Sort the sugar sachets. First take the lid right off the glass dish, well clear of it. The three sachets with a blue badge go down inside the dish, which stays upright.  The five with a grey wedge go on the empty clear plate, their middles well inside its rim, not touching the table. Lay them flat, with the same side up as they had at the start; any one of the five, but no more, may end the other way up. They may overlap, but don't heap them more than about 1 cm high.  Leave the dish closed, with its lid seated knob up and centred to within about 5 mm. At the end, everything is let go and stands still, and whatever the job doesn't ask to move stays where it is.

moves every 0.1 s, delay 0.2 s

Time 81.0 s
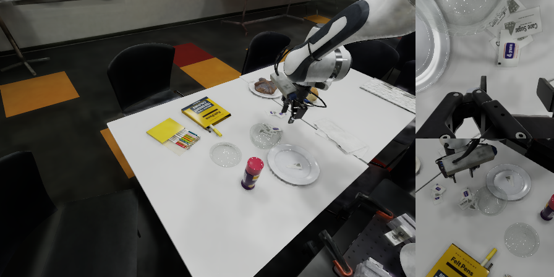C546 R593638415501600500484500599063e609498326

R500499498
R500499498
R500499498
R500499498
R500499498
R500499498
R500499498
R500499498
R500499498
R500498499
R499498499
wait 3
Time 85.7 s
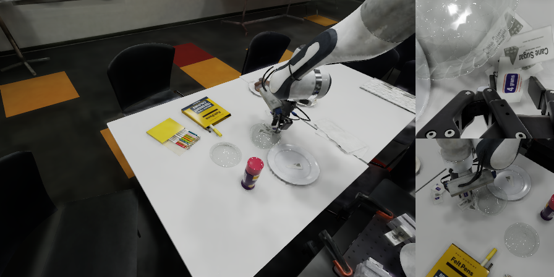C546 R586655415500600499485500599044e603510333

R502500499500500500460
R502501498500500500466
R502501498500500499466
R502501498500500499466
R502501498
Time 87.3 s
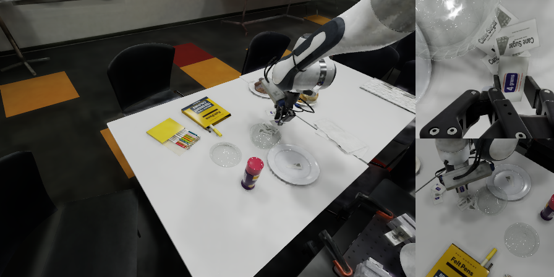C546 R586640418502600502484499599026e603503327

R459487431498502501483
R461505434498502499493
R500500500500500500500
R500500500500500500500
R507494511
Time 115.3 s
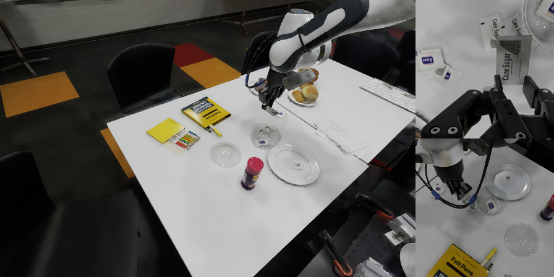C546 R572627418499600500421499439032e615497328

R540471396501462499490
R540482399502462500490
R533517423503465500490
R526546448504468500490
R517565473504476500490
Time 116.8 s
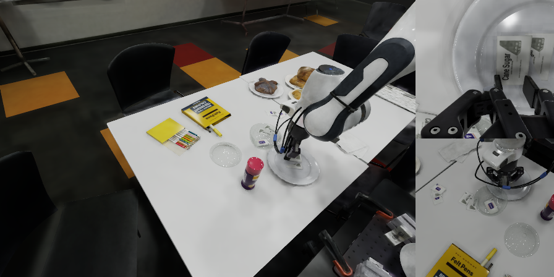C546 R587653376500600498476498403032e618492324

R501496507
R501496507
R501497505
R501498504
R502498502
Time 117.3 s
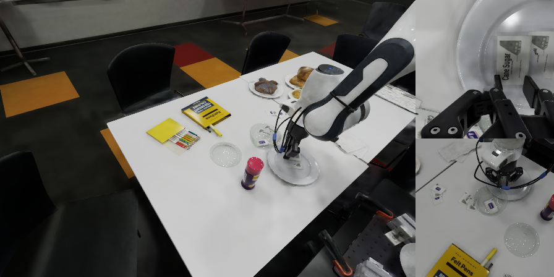C546 R586652377500600499477499403032e618492325

R501498501
hold
hold
hold
R500499499501500500535
R500499499501500500535
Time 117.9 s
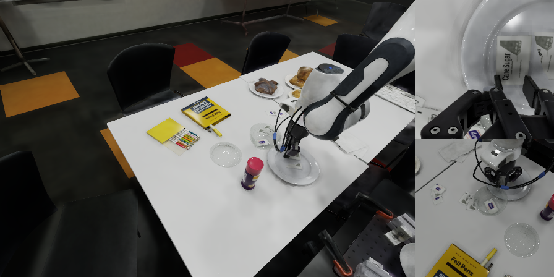C546 R587652378500600499478499402032e618492325

R500499499500500500535
R500499498500500500526
R500499498500501500517
R500499498500501500508
R500499498
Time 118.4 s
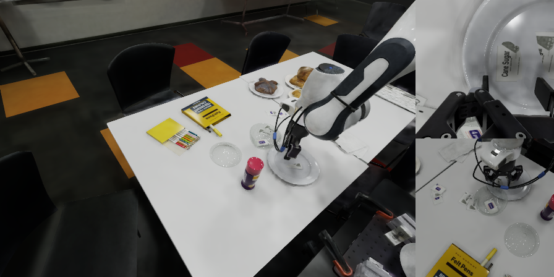C546 R587652378500600500478500402063e618492325

R500499498
R500499498
R500499498
hold
hold
hold
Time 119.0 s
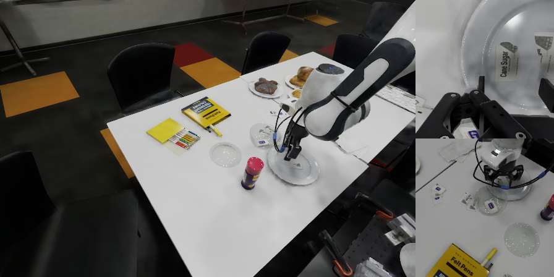C546 R587652378500600500478500403067e618492324

R500486500
R500474500
R500452501500493500500
R501434500499486499500
R496426514499472499500
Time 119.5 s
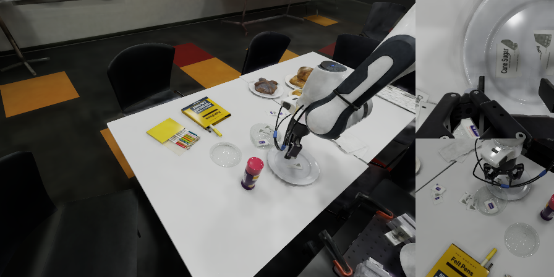C546 R586649379499600501478501403067e619490322

R493425528499461499500
R489442546499453499500
R485461560498449499500
R481482568498447499500
R477497573497447499500
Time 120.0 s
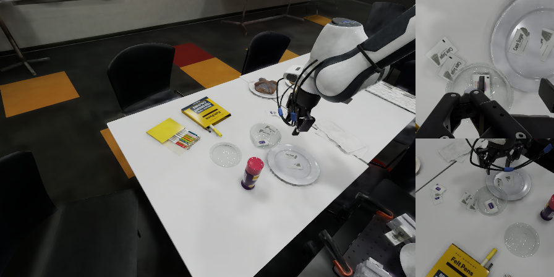C546 R583623387499600502515503401067e627481311

R478527566497447499500
R479552558497448499500
R484569540496456499500
R487576526496463500500
R489566517497473501500
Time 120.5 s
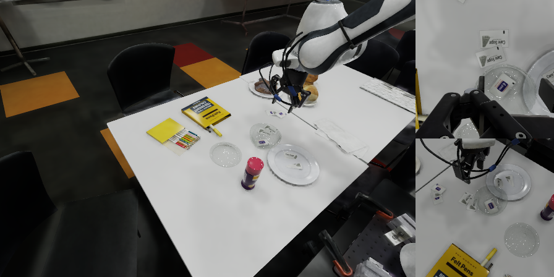C546 R578624409501600502575501434067e625488323

R491553513498480502500
R492534511499487502500
R493520510499492502500
R493511509499495502500
R494508508499496502500
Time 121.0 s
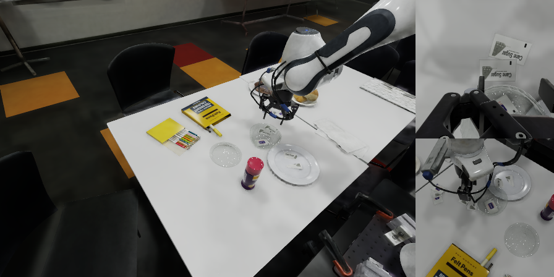C546 R577640411502600501588499452067e623499334

R495508507499496502500
R496509505499497502500
R498510505499498501500
R499508504
R498505502
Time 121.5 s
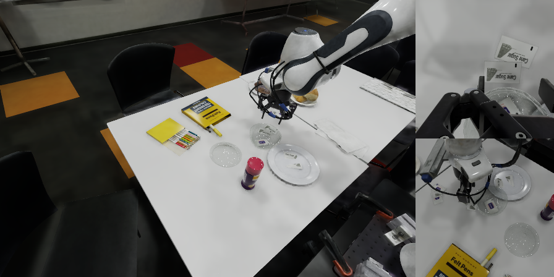C546 R576641412500600501589500455067e623500335

R498502501
hold
R500498499
R501498499
R502498498
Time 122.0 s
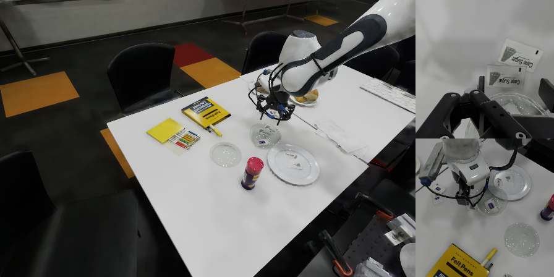C546 R575643413500600500590500456067e623502337

R502498498
R502498498
R502498498
R502498498
R502498498
R502498498
R502498498
R502498498
R502498498
R501498498
R501499498
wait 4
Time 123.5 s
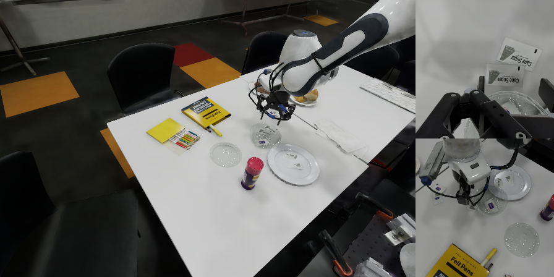C546 R575643413500600500590500456067e624502337

hold
R504505503500506500500
R508511505500511500500
R511516507500516500500
R511520508500518501500
R509523509500519502500
R506524510500518503500
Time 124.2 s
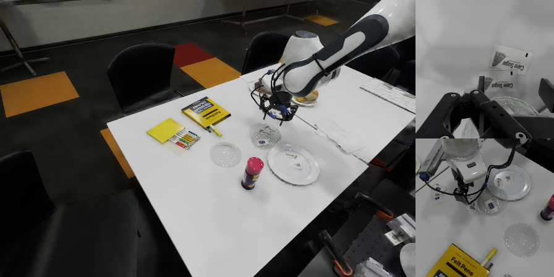C546 R580644414502600500584498446067e624502337

R502522509500514503500
R497521508500510503500
R492520508501506503500
R490520508501504503500
R489520509501503503500
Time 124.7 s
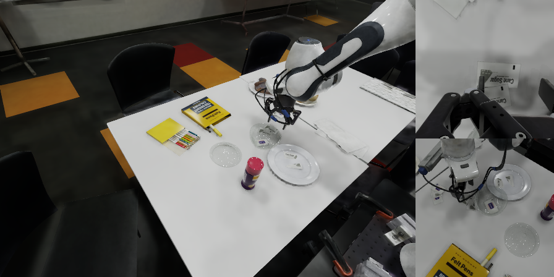C546 R584649414502600499575498434067e623504339

R490519509501502503500
R491519509501502503500
R492517509501502503500
R492516509501502503500
R492513509501502502500
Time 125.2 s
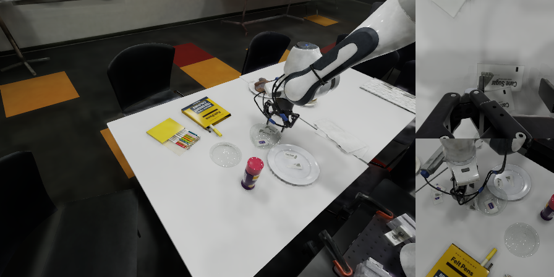C546 R584652414502600499575498433067e623506340

R491512509
R491510509
R491510509
R492510509501502503500
R493510508500502503500
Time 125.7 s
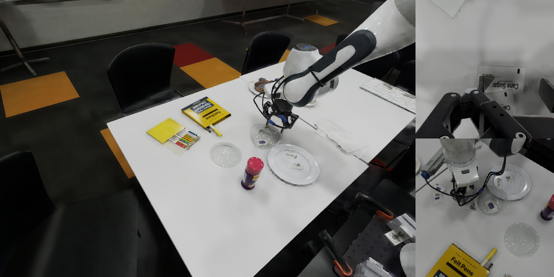C546 R584653414502600499574498433067e622507340

R494510507
R495508505
R497504503
R498501501
R499498500
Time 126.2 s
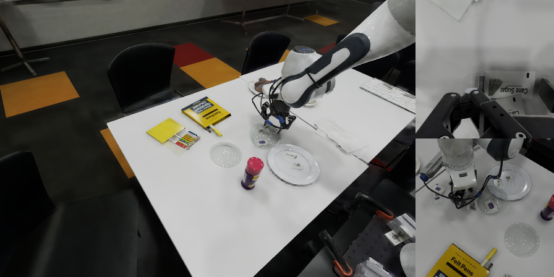C546 R582656416500600500573500432067e622509342

R500498499
R500498498
R500498498
R501498498
R501499498
R501499498
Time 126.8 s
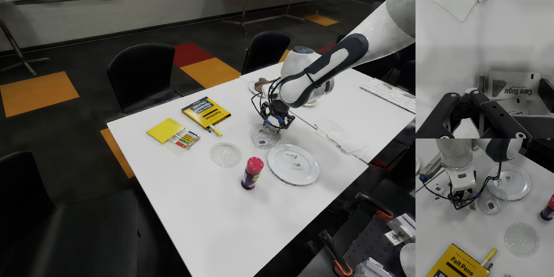C546 R581656417499600500573500432067e622510342

R501499498
R501499498
R501499498
R501499498
R501499498
R501499498
R501499498
R501499498
R501498498
R501498499
R501498499
R500498499
R501497499500500499460
R500497500500500499460
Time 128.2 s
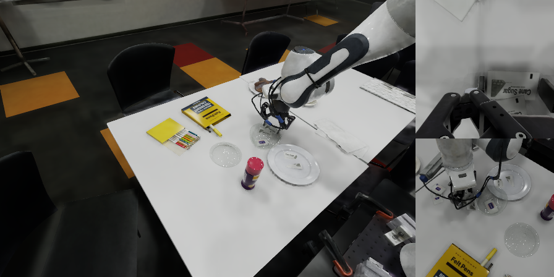C546 R582656416499600500573500432067e622510342

R500496500500500499460
R501496499500500499460
R500497500500500500460
R500498499500500500460
hold
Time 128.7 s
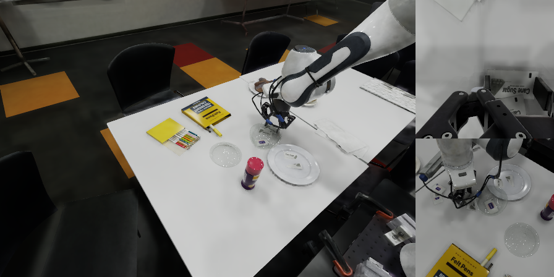C546 R582655416499600500573500432055e622509342

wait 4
R501496501
R502492502
R503493502
R503494503
R503496502
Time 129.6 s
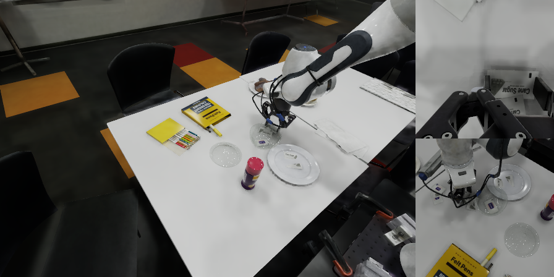C546 R582654416499600500573500432055e623508342

R503497502
R502494501
R501491501
R501484501
R501479501
